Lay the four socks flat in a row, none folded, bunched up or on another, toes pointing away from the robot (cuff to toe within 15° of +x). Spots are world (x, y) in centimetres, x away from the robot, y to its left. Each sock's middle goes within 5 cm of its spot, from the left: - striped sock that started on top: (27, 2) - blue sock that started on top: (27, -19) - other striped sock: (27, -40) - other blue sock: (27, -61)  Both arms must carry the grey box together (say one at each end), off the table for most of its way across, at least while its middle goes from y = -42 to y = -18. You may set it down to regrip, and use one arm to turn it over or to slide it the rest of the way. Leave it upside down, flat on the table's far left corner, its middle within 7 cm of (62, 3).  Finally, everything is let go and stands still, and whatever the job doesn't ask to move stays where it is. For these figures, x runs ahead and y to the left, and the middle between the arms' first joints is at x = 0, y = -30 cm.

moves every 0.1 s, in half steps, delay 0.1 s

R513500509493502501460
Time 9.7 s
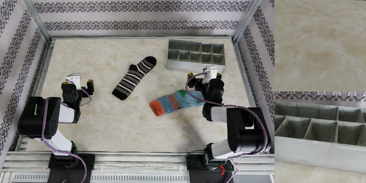C561 R572711395495527596600495507093 L422722393494541591600502506093

R527498518486504502460
R563492545465506503467
R593480569452510503486
R616482582436512504493
R616514573419508506500
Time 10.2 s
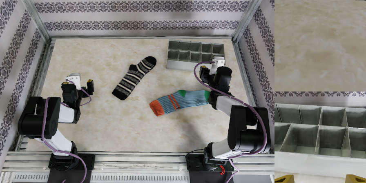C561 R583705405502538592600496500041 L422722393494541591600502506093

R602550551408506510500
R590564529407506512500
R567560509418504513500
R553548497429502512500
R536540482445500508500
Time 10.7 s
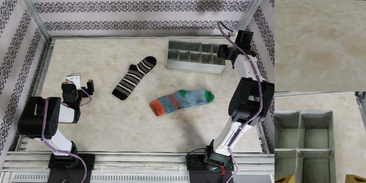C561 R605703423507572570600498493041 L422722393494541591600502506093

R526534475456500507500
R513530469469500505500
R509524473479500503500
R508518479486500502500
R509510487491500500500
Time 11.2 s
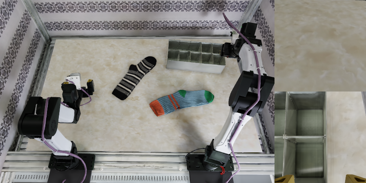C561 R608707422504583555600500493041 L422722393494541591600502506093

R511508492493500501500
R512506495494500499500
R511506496
R506504496
R502502496
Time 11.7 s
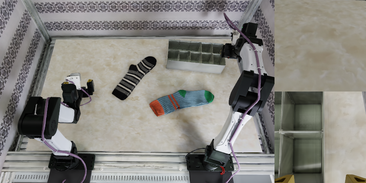C561 R609708421504585553600500493041 L422722393494541591600502506093

hold
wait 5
R503514508
R505528512
R508560524
R513584538
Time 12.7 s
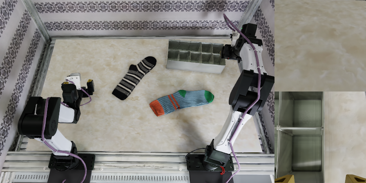C561 R609710420503586550600501493041 L422722393494541591600502506093

R513592542
R510596538
R507584535505500498500
R505570534508500497500
R504550529508500497500
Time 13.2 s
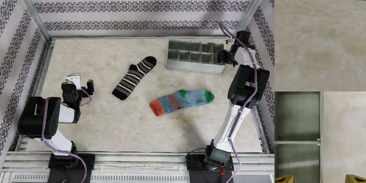C561 R611727426503587549600501493041 L422722393494541591600502506093

R500536522508500497500
R499522515507500499500
R497514510
R496512504504500500460 L518496500498504508500
R496514503503500499460 L534490499499510515500
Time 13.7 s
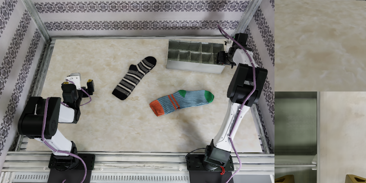C561 R612731429503586551600500493029 L422722393494541591600502506093

R495514502503500499482 L581476498497522538500
R496516500 L613456498498532557500
R496516500 L640438501499540573500
R494514499 L645430505499540582500
R493508496496500503498 L641436503498538589500
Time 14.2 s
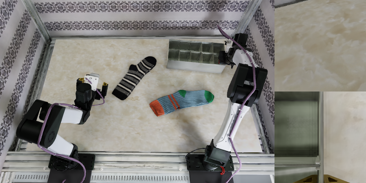C561 R612731430504585553600500493003 L446718392505543590595527482093

R495502497496500504498 L638444497496538594500
R495482497490500506498 L635454498495536596500
R496462498487502509498 L636460501493536595500
R492444494483502512498 L637478508491534594500
R483428485482502513498 L638494510490534593500
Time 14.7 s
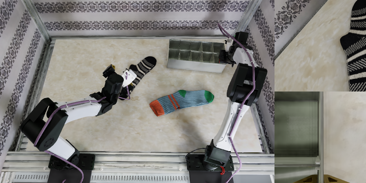C561 R613730431504587550600500493003 L481704393512545589560568458093

R463428466483502512498 L637504517491532589500
R444432452485500508498 L639506522491532585500
R428440438486502506498 L625512526494528575500
R414426430488500505498 L612516527493524568500
R409418432489500504498 L585520522494518557500
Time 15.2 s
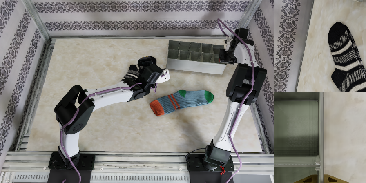C561 R609728424503592539600501492003 L515702398511552585514584447093

R417418439492500503498 L568522520494514548500
R440422455 L541520512495510538500
R458428463501504503498 L526518506497506530500
R474430476504506502498 L509514500498502521500
R481434484505506503498 L503508499499502515500
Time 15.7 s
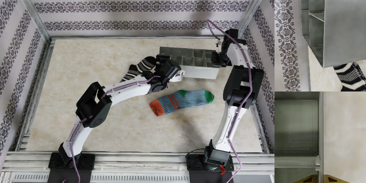C561 R598725416502595531600500494003 L529704402507556583492583445093

R482434487507504504498 L500506500499500511500
R481434488507504504498 L502502501500500509500
R483434489508504502498 L502502501501500507500
R483434489508502502498 L504502502501500507500
R483438494510502503498 L502504501
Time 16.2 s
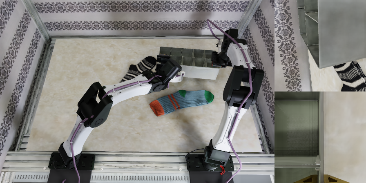C561 R598723414503596529600499493003 L529705402506556582489582444093

R486450497509500504498
R490470502507500504498
R494492504
R494504504
R493506505
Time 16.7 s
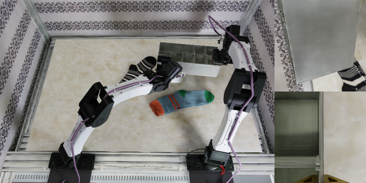C561 R597716413504594533600499492003 L529705402504556582486582445093

R495504506
R496504504
R498504504
R500504504
R500504504
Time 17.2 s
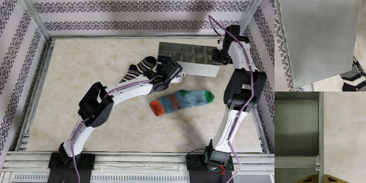C561 R596716414502594533600501492003 L529705402504556583487582445093

R501504503
R501504503
R501504503
R501504503
R501504503
R501504503
R501504503 L501506512
R501504503 L502514523
R501504503 L503534535
R501502503 L501548543
L500554554
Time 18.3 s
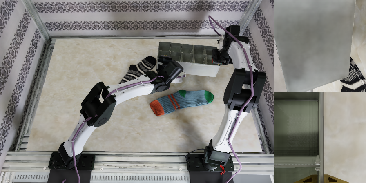C561 R596716414502594534600501492003 L530709403504557582484581444093

L503548562502500492500
R498504499 L505530558503500490500
R496506491495496502498 L503520553503500490500
R491510487492492503498 L499510542503500490500
R488510483489490504498 L497506534500500491500
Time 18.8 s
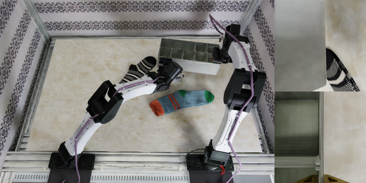C561 R598715416506593537599499487003 L531718409502557582484581444093

R487510485491490504498 L495500533505500489500
R487510487491490504498 L493498537512500490500
R487508487491490504498 L494494544523502489500
R487508487491490504498 L494490548534500486500
R484506488491490504498 L492482552543500486500
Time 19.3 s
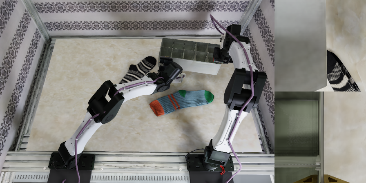C561 R598715416506593537599499487003 L532718410504554584483584448093

R482502487494490504498 L493468555548498484500
R482500487494490504498 L493460555551498483500
R483502485492490503498 L492456552552498481500
R483502485492488503498 L493454546546498480500
R481502484492488503498 L491452540538498481500
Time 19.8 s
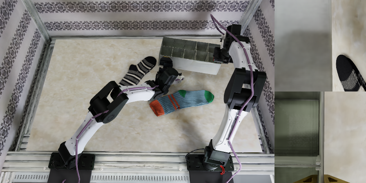C561 R599715417506593537599500486003 L533719414506534594484593467093

R480506481492488503498 L489454535529500483471
R481508479490488502498 L488462530521500486471
R483508480491488500498 L483474525512500488485
R484508483491488500498 L480490522508500493500
R484508483491488500498 L480492522506500492500
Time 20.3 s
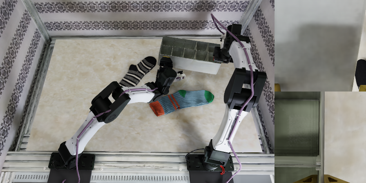C561 R598715417504593538599501486003 L534714416507522597489597478064

R485508481491488500498 L482492522506500492500
R487508482491488500498 L483492521505500494500
R485506481491488500498 L483492521505500494500
R476500481491488500498 L473484518504500493500
R468494480491488500498 L465476516504500491500
R443486476491486500498 L439466510504500491500
R419474475494486499498 L415452505504498493500
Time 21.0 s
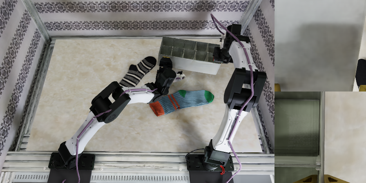C561 R597715416504593536599501486003 L533714415507522597489597479064

R385464472496486500498 L379434500504496493500
R362452467498490499498 L357420500507496490500
R347444457498492499498 L343412498509496487500
R346438450502494496498 L340410494512496486500
R349442445500494496498 L343414491512498484500
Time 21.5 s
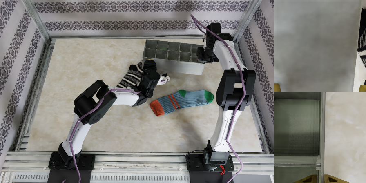C561 R574713416500594534600502494003 L510712410501525597485596475064

R350450441500494496498 L343422487513500482500
R350458441498492495498 L344432485513500482500
R352458447499492493498 L345434483515500483500
R354458452501492494497 L345438483518498482500
R353466458504492493497 L346444482520498483500
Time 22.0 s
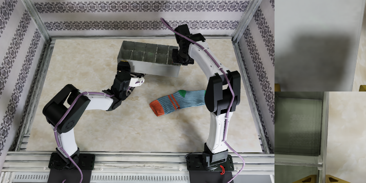C561 R543709409498594534600503496004 L479707404498527596487595473064

R350488461501492494496 L346462477516498486500
R350506461498492495496 L346480473512498490500
R362510463497490492496 L358488472511500492500
R370506465499490493496 L371488472513500493500
R393502469502490492496 L401486475515504492500
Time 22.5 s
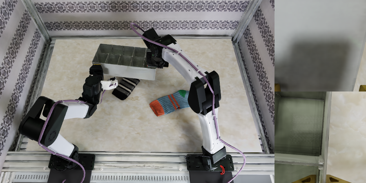C561 R514709404497594533600503499005 L448707399493527596492596473064

R407500472505492494496 L421486479517506493500
R433498478507492495496 L450484484516508495500
R447494485507492495496 L468482488518508495500
R462488492509492496496 L487476494518508495500
R470486497511492496496 L495474497516508495500
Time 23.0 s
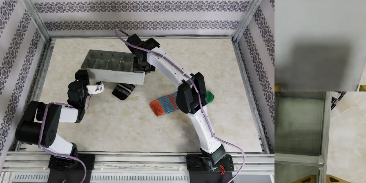C561 R502713400498595530600502500005 L433711395491527596495596473064

R475486496511492496496 L499472497515506496500
R475486496511492496496 L500472496513506495500
R475486496511492496496 L500472496513504497500
R475486496511492496496 L499472497513504497500
R476486499510492498496 L501472498513504497500
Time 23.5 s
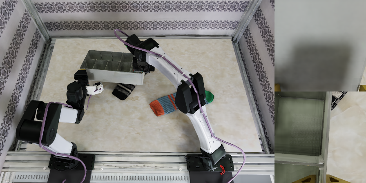C561 R501713400499595531600501500005 L433712395492526596495596474064

R479486501509492500496 L504468502513504497500
R484488501506492501496 L507468504513506497500
R484492501506492501496 L509470504513506497500
R484490501506492501496 L509470504513506497500
R486492502506494501496 L510474503510504498500
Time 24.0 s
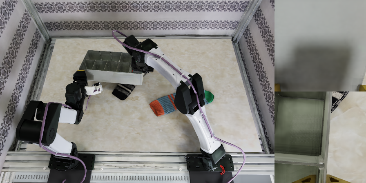C561 R500712400500595532600499501005 L432711395493524597496597475064

R488492501504494502496 L508480502507504499500
R488492501504494502496 L508484502505504498500
R488494501503496504496 L508488502
R489494499 L506492501
R492496498 L506492501
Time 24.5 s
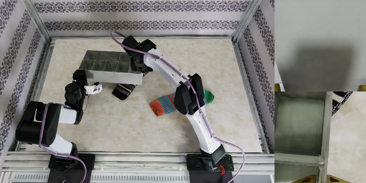C561 R499712400501594535600498502005 L432709395494522597496597478064

R493496496 L504494500
R495496497 L504494502
R496498496 L502496501
R496498496
R496498496
R496498496
R496498496
R496498496
R496498496
R496498496
R496498496 L502496487500500500529
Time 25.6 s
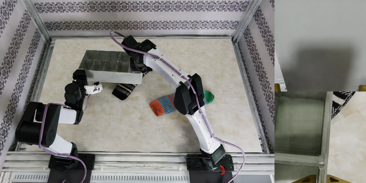C561 R499712400501593536600498503005 L432708395494521598496598479064

R496498496 L500494473500500500529
R494498495497500505496 L498496454485498499515
R497498496497502505496 L498508441468498502500
R504496502498506504496 L500508442448498501500
R513496509502510501496 L501526445430498501500
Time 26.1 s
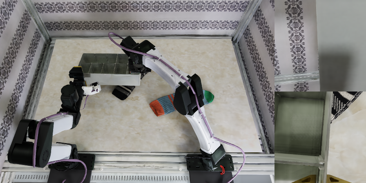C561 R496712398497594533600500509005 L432699389496518598496598482092

R523494516505514498496 L500550455420496503500
R528492520506516496496 L496568453420494503500
R528492520506516496497 L493584452428492505500
R527492522508516497497 L489580454440492504500
R522490524510516498498 L486572462453490505500
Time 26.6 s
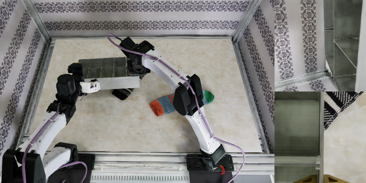C561 R496713396496595530599501511003 L435694385499541591495591459092

R518490527511516501498 L484562470464490505500
R515490528510516503498 L484552474471490504500
R513490524510514503498 L484546479476490504500
R511490523510514503498 L485542481478490505500
R509490522510512503498 L486536484480492504500
